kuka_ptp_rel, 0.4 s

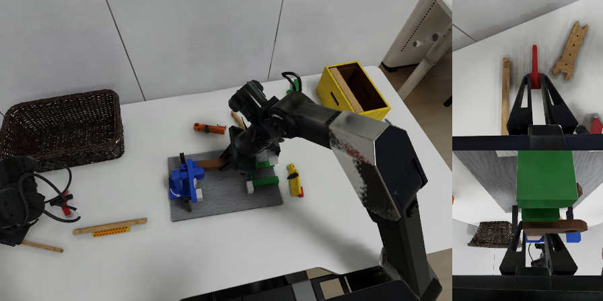R joints 32 129 -102 41 32 134, 349 -15 78, 5 60 -80, -100 9 1, 20. L joints 9 111 -57 16 34 -52, 329 477 35, 23 58 -78, 93 -38 0, 12. Camera 43 44 671, 49 -11 -86, -22 -98 0

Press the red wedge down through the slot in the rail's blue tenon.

R: GRIP(8.3)
L: PTP_REL {A1 -4.54, A2 -0.66, A3 -14.03, A4 16.42, A5 -14.11, A6 -10.23}
L: GRIP(0.3)
